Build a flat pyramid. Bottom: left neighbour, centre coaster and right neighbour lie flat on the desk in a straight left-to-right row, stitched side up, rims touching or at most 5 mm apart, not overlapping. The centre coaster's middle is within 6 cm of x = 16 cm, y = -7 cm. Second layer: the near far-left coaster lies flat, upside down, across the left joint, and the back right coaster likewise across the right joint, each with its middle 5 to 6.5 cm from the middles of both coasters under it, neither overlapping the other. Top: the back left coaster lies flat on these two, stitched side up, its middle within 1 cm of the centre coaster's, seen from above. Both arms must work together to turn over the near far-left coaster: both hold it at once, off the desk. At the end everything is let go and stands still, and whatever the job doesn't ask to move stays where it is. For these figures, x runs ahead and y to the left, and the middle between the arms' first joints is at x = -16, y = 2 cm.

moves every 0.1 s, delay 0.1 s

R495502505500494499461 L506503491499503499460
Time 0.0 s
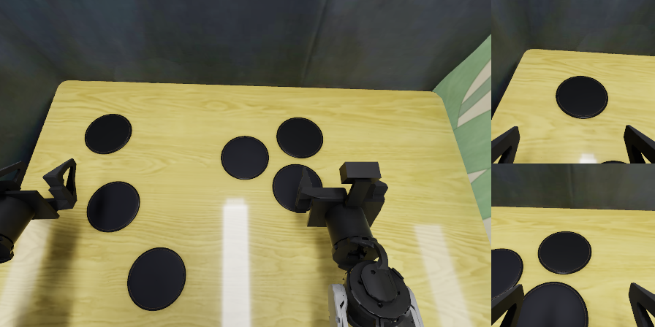C566 R537607296501541591600498499089e531590138 L410605298497539592600500503089e419591139

R490504511500489499461 L514505483498507499460
R486507518499482498475 L526511464495513498460
R488504519500484498495 L519509472496510498472
R486504523501482497500 L524512464496512497488
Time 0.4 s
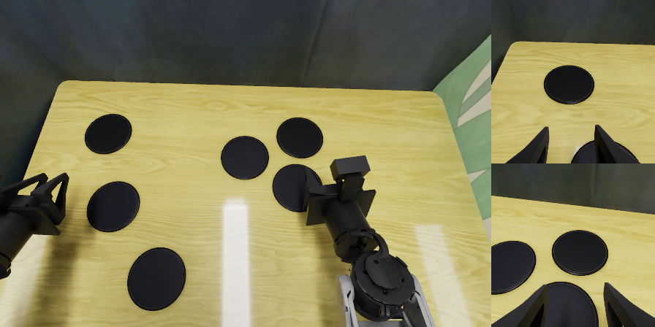C566 R533610299486542590598497517048e540591141 L415607290507542590600498493034e416587133

R489504518500485498500 L516506478498508499500
R482507521499480498500 L525511464495513498500
R489505519500483497500 L518508474496509498500
R486504525501479497500 L526510463496513497500
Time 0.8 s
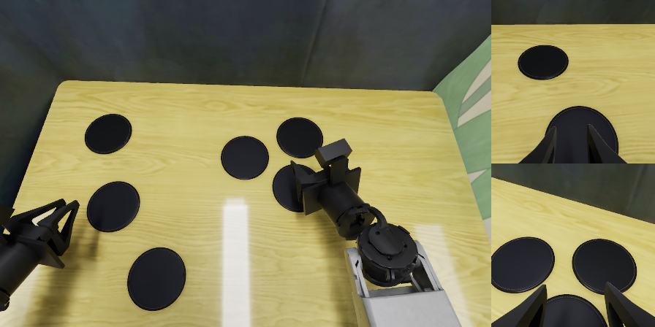C566 R526613305465543583591495541049e555592151 L423611279521546587598494480026e410581124

R490503521501484498500 L518508474497509498500
R485505523500481497500 L526512462495513498500
R490502521501484497500 L518508474496509499500
R485505522500481497500 L526509464496513497500
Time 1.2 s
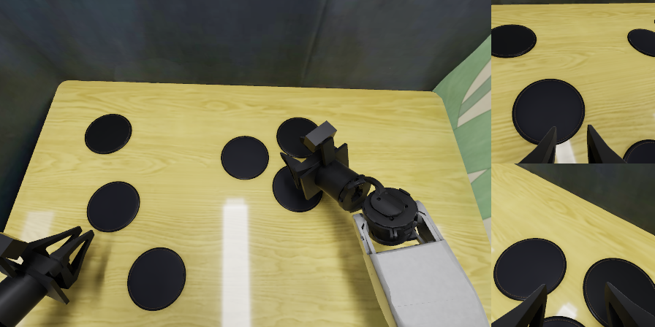C566 R520615311446545571577492563049e567591165 L431615268534549580594490467026e403575116

R490503522500484497500 L518507474497509498500
R489502525500483497500 L526511462496513497500
R489501523501483498500 L518508473496509498500
R487502524501482498500 L526511462495514497500e472482492
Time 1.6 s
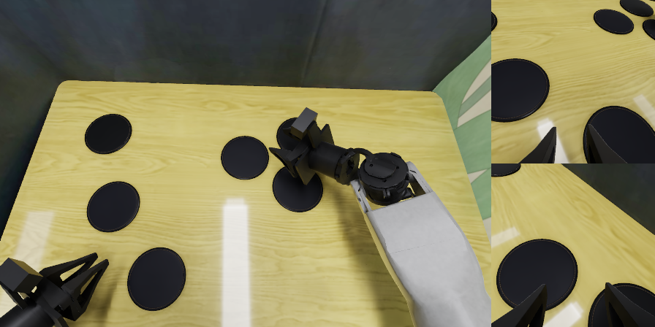C566 R514618318431547555558491581049e575589181 L439618256547551572587485454026e396569112

R490503524501483497500 L517508474497509499500e477487496
R489503525501482497500 L524511464496513498500
R488501525501482497500 L515508476497508499500
R488500526501483498500 L524511464495513497500
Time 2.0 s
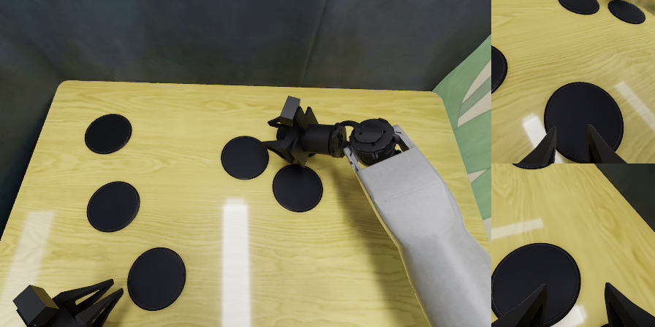C566 R509622323420550535535490593049e577587199 L446621245558553562580480443026e388564110

R488501526501482498500 L516508475497509498500
R487502526501483498500 L514511477497508499500
R485501524501485498500 L507508488499504500500e483496505
R482502523500484499500 L511510484498505499500e479496507
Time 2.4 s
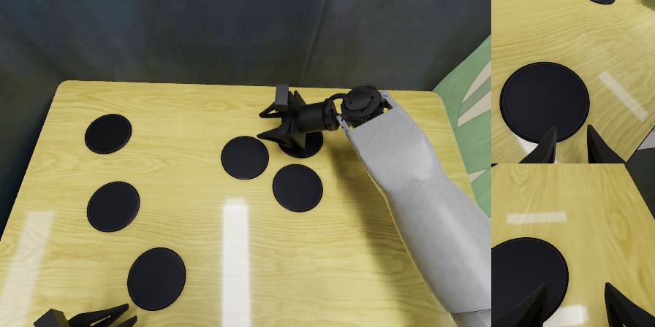C566 R506625330416553514510490599049e574584217 L452625236565554553573476436026e383560109

R484501521500485499500 L507507489499505499500
R487504519501489499500 L503508495
R489506517501491499500 L502507500
R492507510500495500500 L503506500e491502507
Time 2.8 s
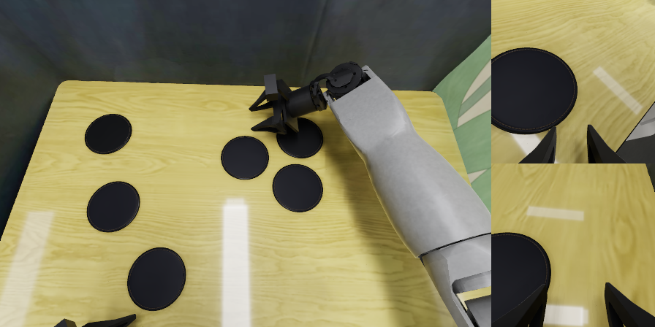C566 R502628336416554498491490599049e567580231 L454628232567554550570475433026e378559111

R494508505 L503505499e487501508
R495506501 L502502499
R496504501 L500502500
R498502501
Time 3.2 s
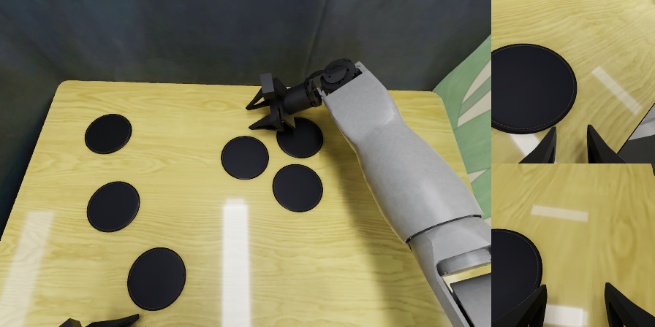C566 R501630338416554495488490599049e564579235 L454630232568554549569474433026e375560113

R496500501 Le494500504
R496499501 L502499500e494499503
R495499501 L502499499
R495499501
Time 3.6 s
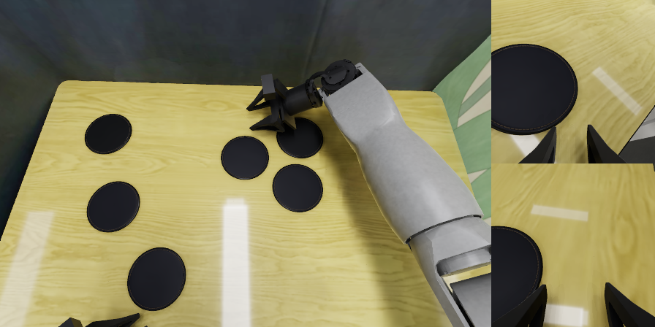C566 R501630338416554495488490599049e564579235 L454630232568554550570474433026e374560114

R496499501
hold
hold
hold
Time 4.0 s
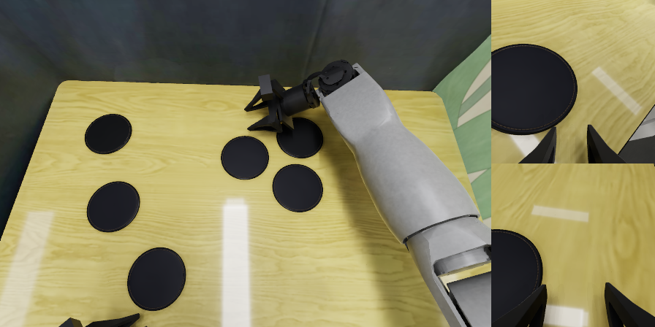C566 R500631338416554495488490599049e564580236 L454630232568554550569474433026e374560114

hold
Le504500498
L500499501e513502494
L501499500e523503489
Le531503485
L501501497e531502485
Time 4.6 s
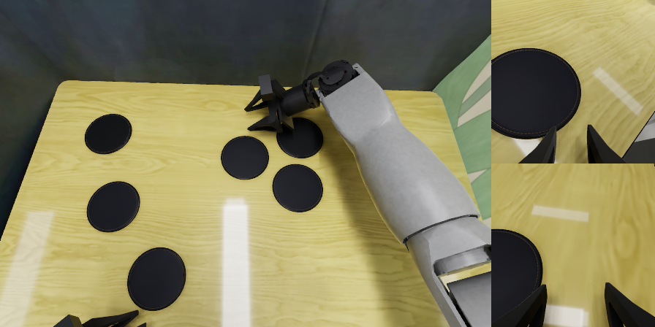C566 R500631338416554495488490599049e564580236 L454630233568553550569475432026e378561112

L500502497e525501489
L498501499e516501493
hold
hold
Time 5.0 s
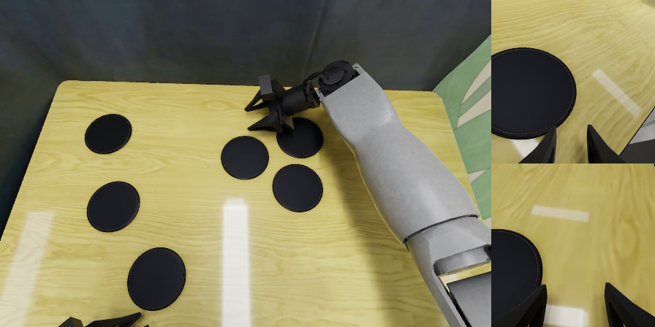C566 R500631338416554495488490599049e564580236 L455629232568553550570474433026e384561109

hold
hold
hold
hold
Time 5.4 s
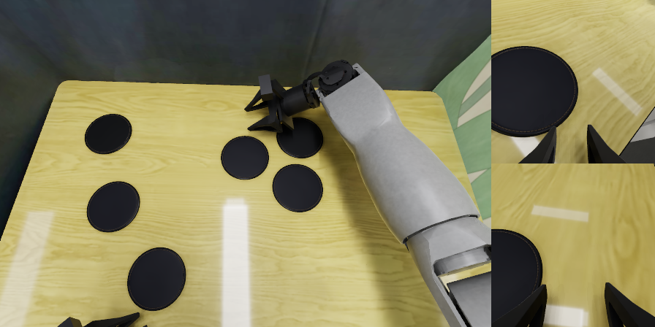C566 R500631338416554495488490599049e564580236 L454630232568553550569474433026e385561109

hold
hold
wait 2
R498502500 L503502500
R495504500 L506503499
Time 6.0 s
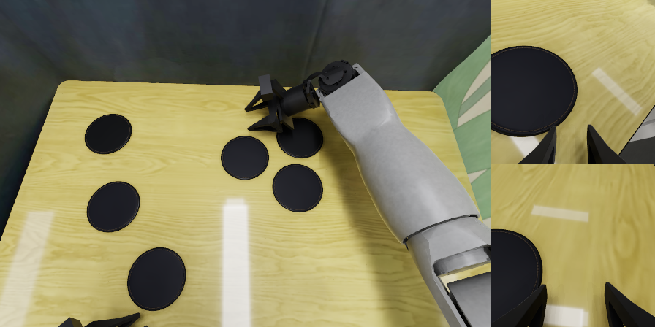C566 R500631338416554495488490599049e563580236 L455630232568553550569474433026e386561108

R493508500 L507506499
R492509500 L508509499e494503506
R494508500 L504510501e490504508
R497505500 L501507503
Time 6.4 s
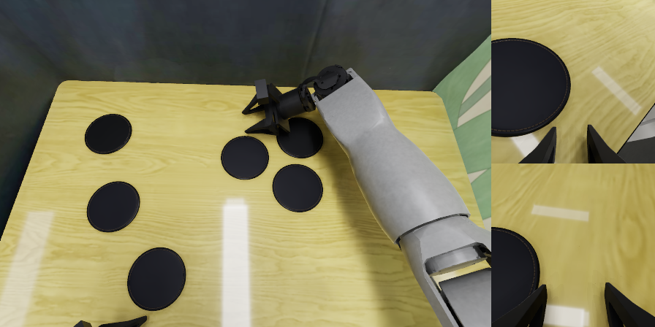C566 R498634337416554495488490599049e562580236 L457632231568554550570474433026e387562108

R498504497 L497504506
R498503494 L500501508
R498503489 L501500511e488507513
R500504484 L501500514e486509516
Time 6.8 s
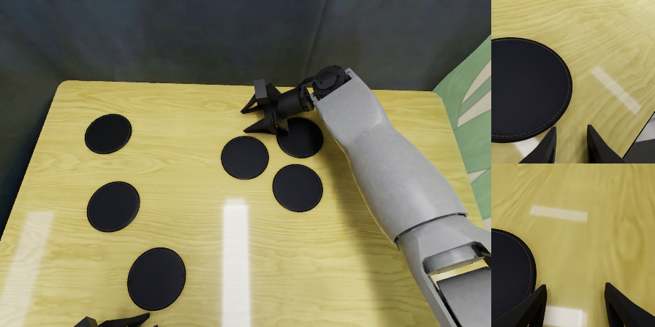C566 R497634337416554496488489599049e562580235 L458634232568554550569474433026e385564111

R500504481 L500500516
R503504480 L498501520
R503504479 L500502520
R502504478 L500502520
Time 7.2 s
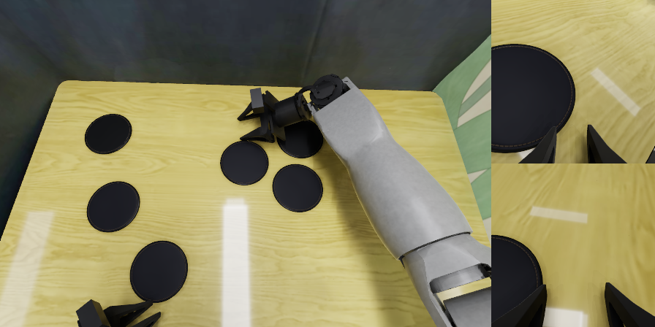C566 R495634332416553496488489599049e564583230 L459633238569553549568473432026e382567117

R502504478 L500503520e493512519
R502504478 L500503520e492512520
R502504478 L498503519
R502504478 L498503518
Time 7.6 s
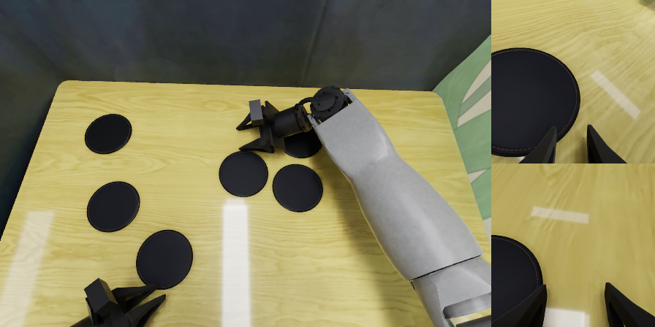C566 R495634325416553496488489599049e567584224 L460633245570552549568473432026e381572122

R502504478 L498503515
R501504478 L499503513
R502504478 L499503510
R502504478 L499503508
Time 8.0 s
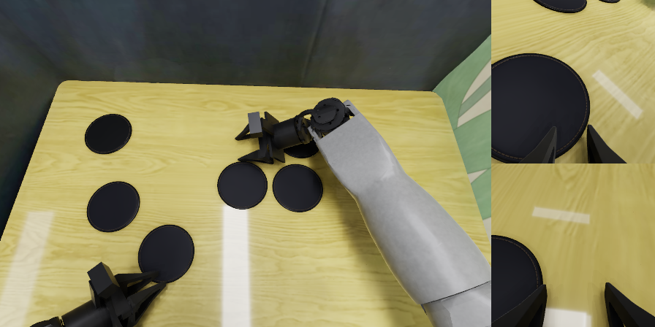C566 R494634318416553496488489599049e571585217 L460633250569553549568474432026e381575126

R502504478 L498499504
R501504479 L497495501e492498502
R501503478 L493492506500497501500e493498501
R501503478 L488490511500495501500
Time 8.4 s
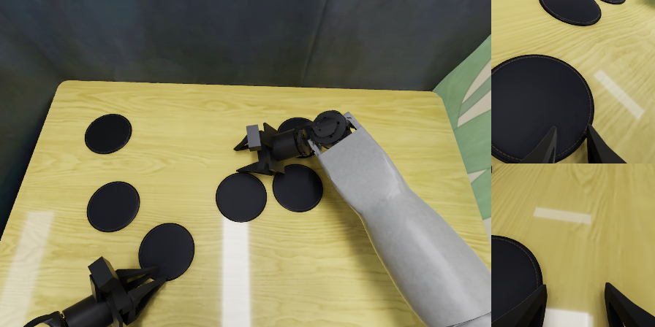C566 R493634311415553496488488599049e573586211 L459633252568554550570474433026e381576128

R502504478 L482491523500493500500
R502504478 L479495531500491499500
R501503478 L478498534501490499500
R502504478 L478498537501490500500
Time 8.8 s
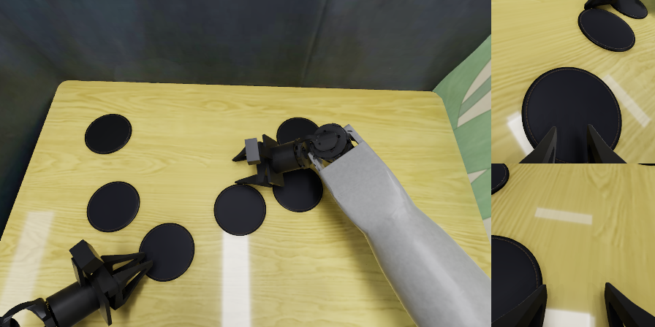C566 R493634304415553496488488599049e576586206 L451630260563554556576474440026e382577129

R502504478 L483501529500493500500
R501503479 L488502522500495500500
R501503478 L494503512500497500500
R501503478 L498503506
